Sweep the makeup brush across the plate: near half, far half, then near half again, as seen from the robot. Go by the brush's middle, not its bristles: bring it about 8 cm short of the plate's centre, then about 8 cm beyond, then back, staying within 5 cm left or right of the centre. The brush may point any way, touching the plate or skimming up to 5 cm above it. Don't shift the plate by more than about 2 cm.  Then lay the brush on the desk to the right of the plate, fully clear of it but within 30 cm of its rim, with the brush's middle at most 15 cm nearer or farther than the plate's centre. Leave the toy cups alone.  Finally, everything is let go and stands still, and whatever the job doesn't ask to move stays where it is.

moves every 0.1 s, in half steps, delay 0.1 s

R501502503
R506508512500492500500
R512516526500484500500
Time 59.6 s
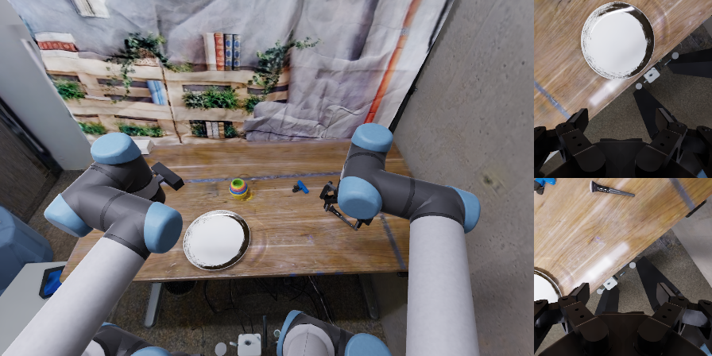C550 R554661348498600500578501438085 L431659342503600503577499437085

R522528542500472500500
R531540560500462500500
R539554575500450500500
R547568587500440500500
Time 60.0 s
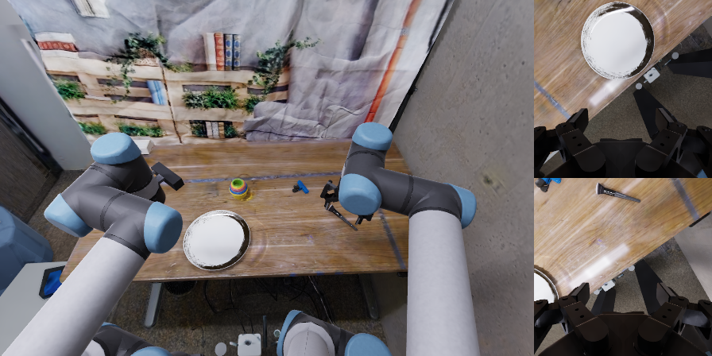C550 R556664352498600500584501446085 L431659342503600503577499437085

R553580597501432498500
R558594604501424498500
R562606606501420498500
R564618607500414500500
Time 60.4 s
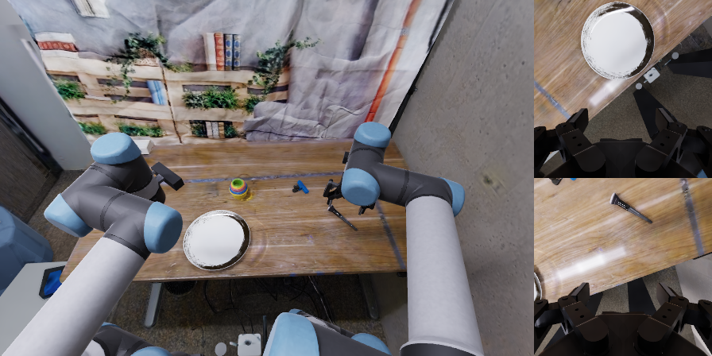C550 R562672364499600500596501471085 L431659342503600503577499437085

R564628602500412500500
R564636598500410500500
R561642590500412500500
R558644582500414500500
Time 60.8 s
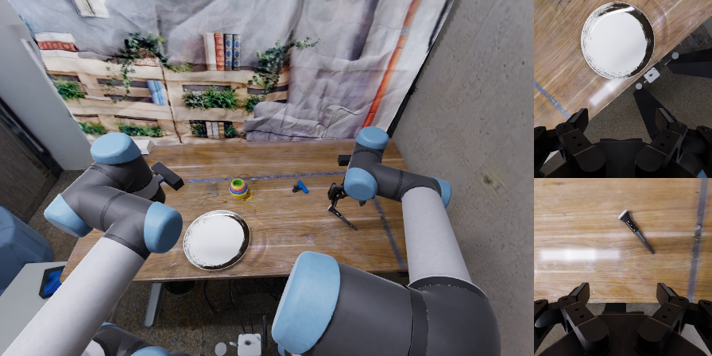C550 R570686377499600500600501507085 L431659342503600503577499437085

R554644573498416499500
R550638562498422499500
R544630552498428499500
R538618541498436499500
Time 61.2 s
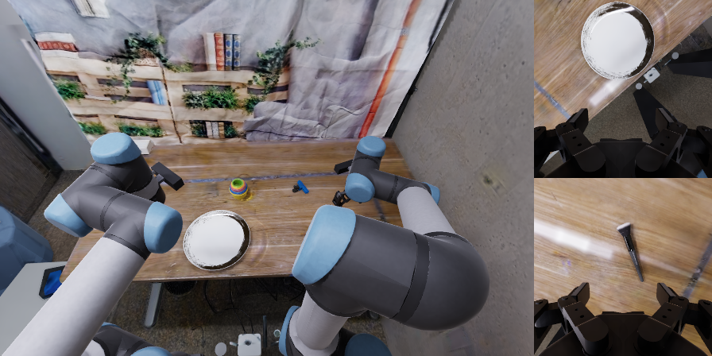C550 R577703387500600501591500541085 L431659342503600503577499437085

R532604531498444499500
R523586522498454499500
R516566512498468499500
R509544504497480501500
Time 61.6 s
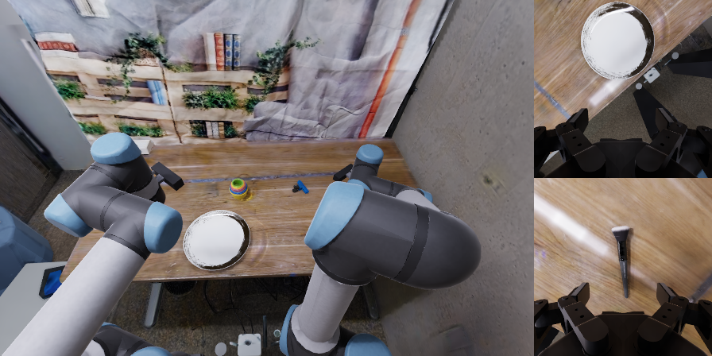C550 R581714392500600501580499560085 L431659342503600503577499437085

R504528500497488501500
R502518496497494501500
R500512496
R500508496
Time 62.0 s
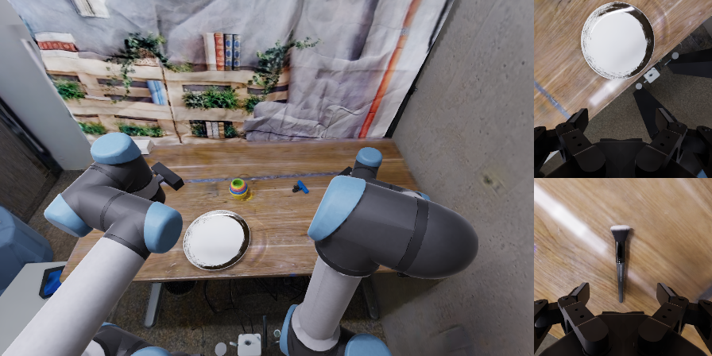C550 R582718393500600500574500567085 L431659342503600503577499437085

R500508496
R500506496
R500504496
R499504497
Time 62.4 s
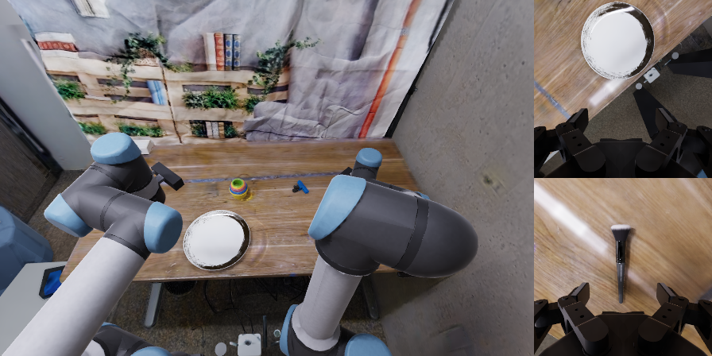C550 R582719393500600500574500567085 L431659342503600503577499437085

hold
hold
hold
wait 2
R496510503502500501460 L494496499
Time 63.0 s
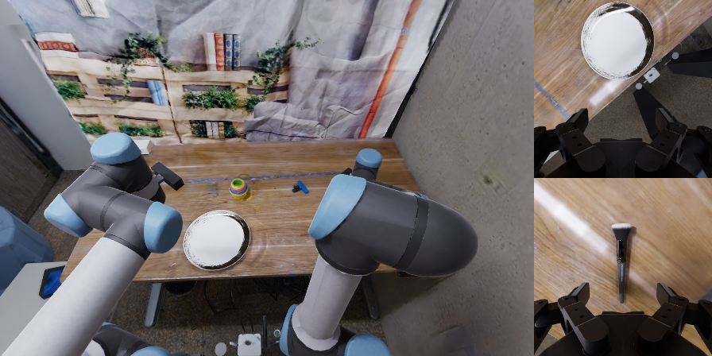C550 R582719393500600499574500567085 L431659342503600503577499437085

R492520507502500501460 L485490499
R488530510502502501460 L479486498
R487532509 L471480499
R487532509500500500460 L467476500
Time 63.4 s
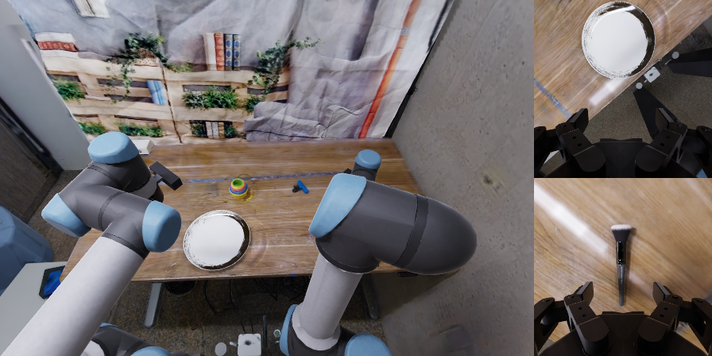C550 R582721393500600500574500567076 L430658342503600503577499437085

R488530507500500500475 L465472499
R488530507500500500490 L462472500
R490528506500500500491 L461470499
R491522505 L470476499
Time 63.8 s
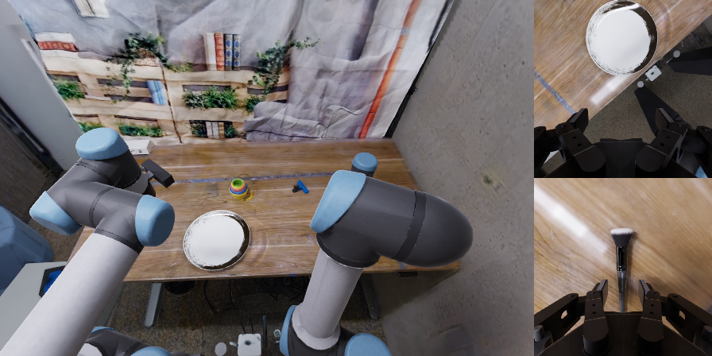C550 R580725394500600500575500567038 L425655341503600503577500437085

R494520504 L469476500
R495516502 L469476500
R496516503 L465474499
R496516503 L462472500
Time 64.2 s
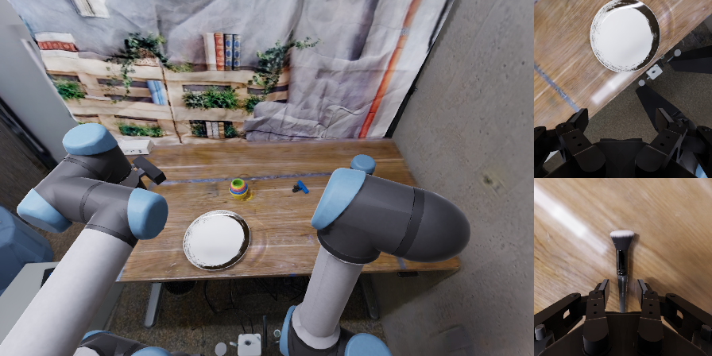C550 R580728395500600500575500567036 L422652341503600503577500437085

R497516501 L461472499
R497518501 L461472499
R497514501 L470478499
R497512501 L470478499
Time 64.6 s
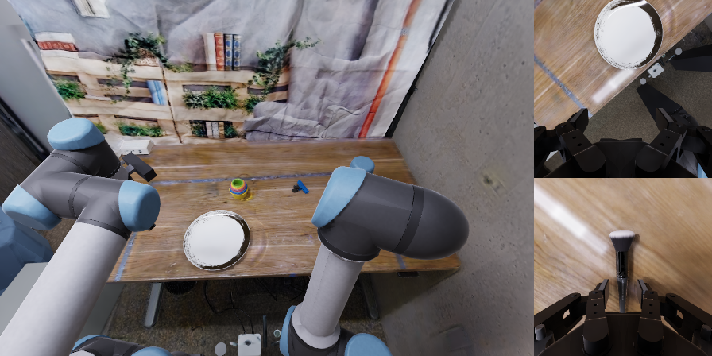C550 R580730395500600500575500567036 L417649341503600503577500437085

R497510501 L469476500
R497510501 L465474499
R497512501 L462472500
R497512501 L462472500
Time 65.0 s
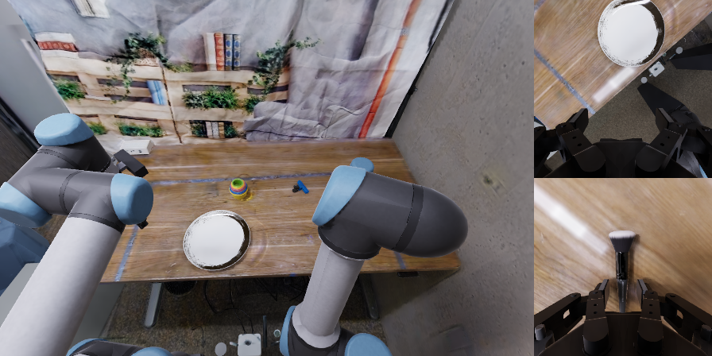C550 R580731395500600500575500567036 L413646341503600503577500437085

R498510499 L469478500
R498508499 L471478499
R498508499 L473480500
R498508499 L473480500
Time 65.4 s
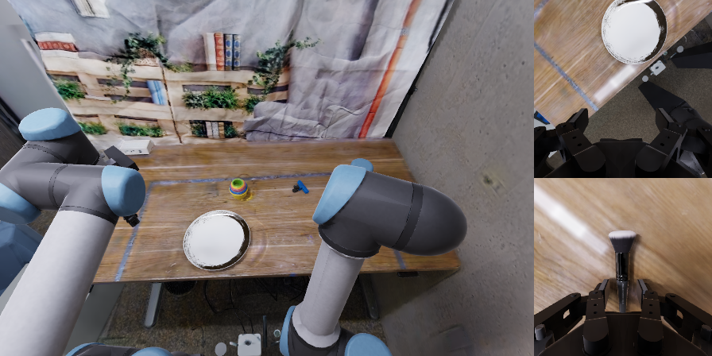C550 R579732395500600500575500567036 L409643341503600503577500437085

R497506501 L480484499
R497504501500500500464 L485488499
R499502502500500500464 L491494500
R499500502500500500464 L496496500
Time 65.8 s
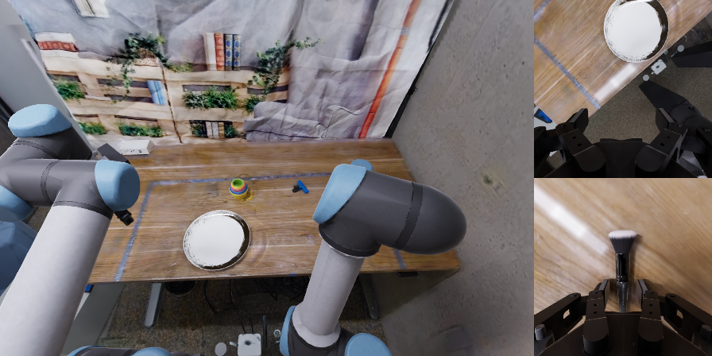C550 R579733395500600500575500567036 L406641340503600503577500437085

R500500500
R499500502500500500473
R499500502500500500484
R500500500500500500484
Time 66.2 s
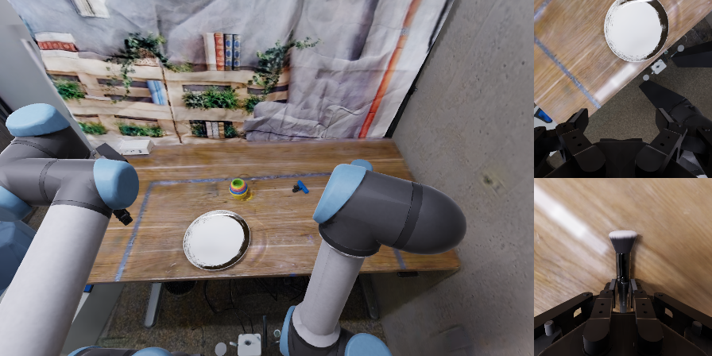C550 R579733395500600500575500566016 L406641340503600503577499437085

R500500500500500500484
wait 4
R500498500
R500496500
R500488500
R500484500
R499478502
R501476503
R501476503
R501476503
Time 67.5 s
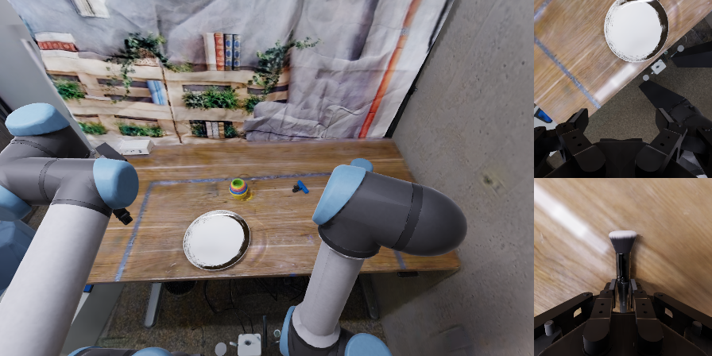C550 R579732395500600499575501567016 L406641341503600503577499437085

R501476503
R501478503
R501480503
R501480503
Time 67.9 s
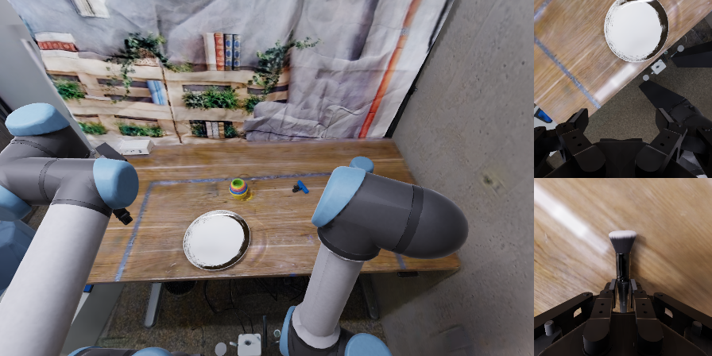C550 R579730394500600499575501567016 L406641341503600503577499437085

R501482503
R501482503
R501484503
R501484503
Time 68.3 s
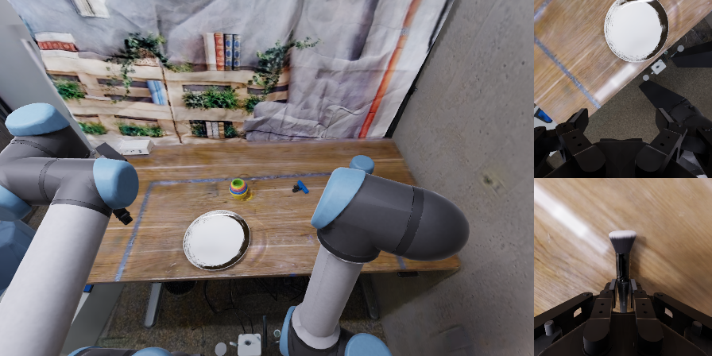C550 R579728394500600499575501567016 L406641341503600503577499437085

R501484503
R503484504
R503484504
R503486504
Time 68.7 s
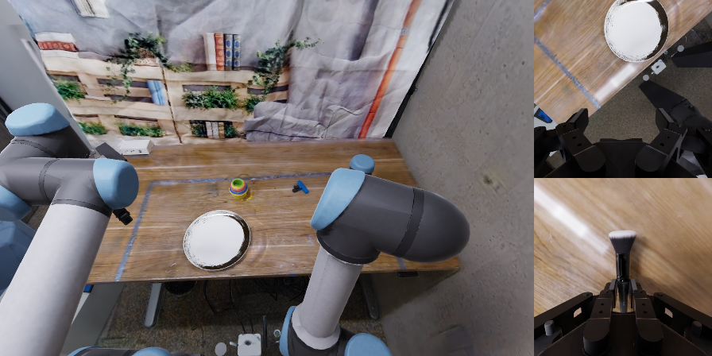C550 R579727394500600499575501567016 L406641341503600503577499437085

R501486503
R501486503
R501486503
R501486503
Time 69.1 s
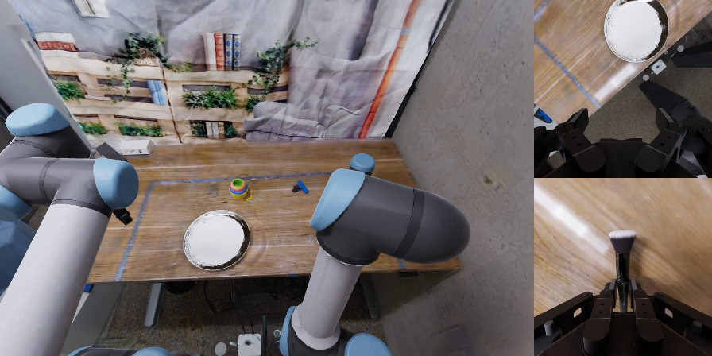C550 R579727394500600499575501567016 L406641341503600503577499437085

R501488503
R501490503
R503492504
R503492504
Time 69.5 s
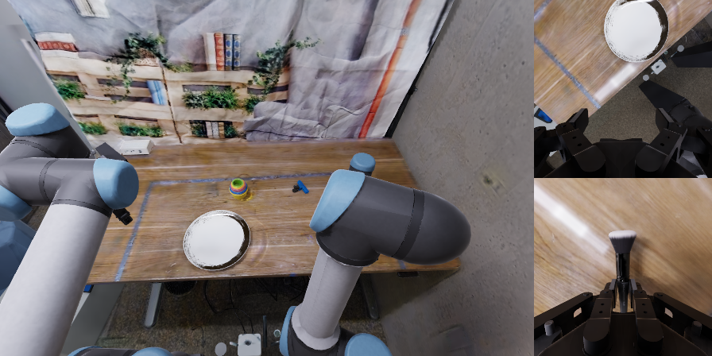C550 R579726394500600499575501567016 L406641341503600503577499437085

R501494503
R501494503
hold
hold
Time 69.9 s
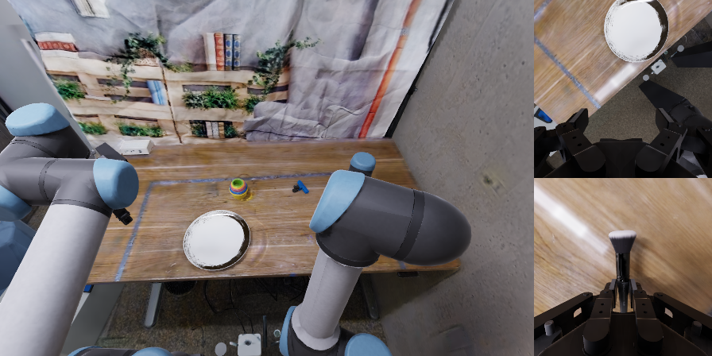C550 R579725395500600500575500567016 L406641341503600503577499437085

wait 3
R488502503
R454502509
R399502516
R336502518
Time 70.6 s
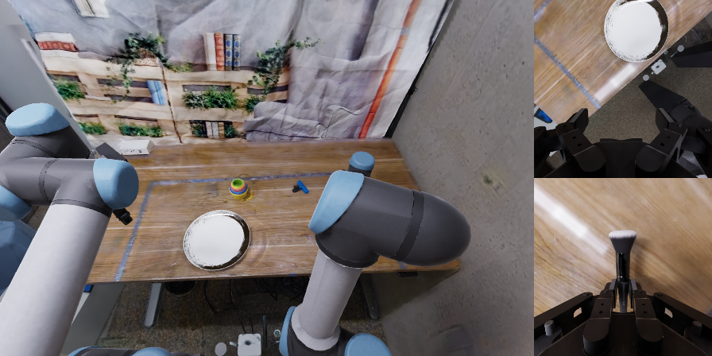C550 R577724395500600500575500566016 L406641341503600503577499437085

R268504514
R208506501
R258506494
R225506471
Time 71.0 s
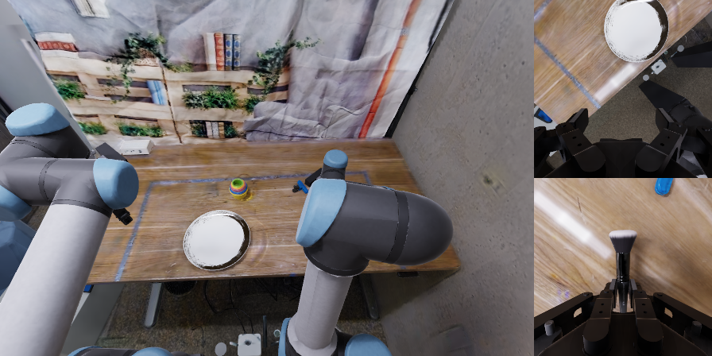C550 R553724398500600500575500566016 L406641341503600503577499437085

R298506473
R254506447
R215506415
R264506423
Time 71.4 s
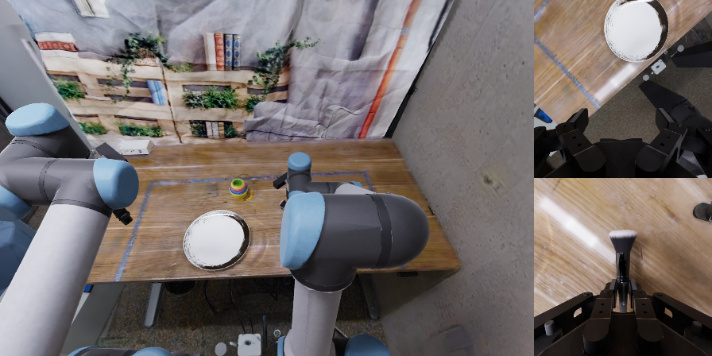C550 R524724394500600500575500566016 L406641341503600503577499437085

R235506391
R308506414
R283506384
R270506355
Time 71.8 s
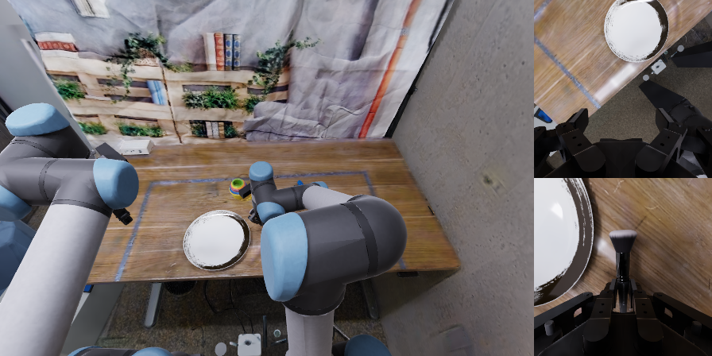C550 R494724384500600500575500566015 L406641341503600503577499437085

R315506377
R313506358
R329506353
R347506357
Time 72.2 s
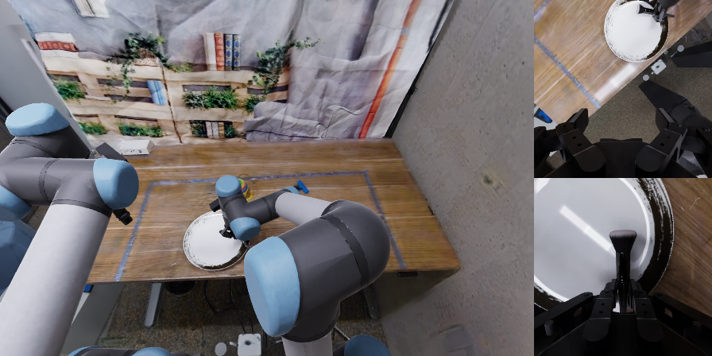C550 R469724369500600500575500566015 L406641341503600503577499437085

R379506379
R420506417
R454506449
R477506473
